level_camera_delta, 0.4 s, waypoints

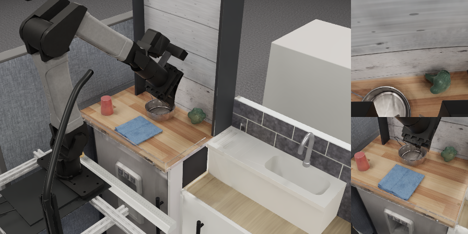R -16 662 1074, 51 72 47, 67 1 -74, 28. Camera 730, 1 55 83, 100 -1 0

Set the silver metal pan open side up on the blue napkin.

R505542504497501502499
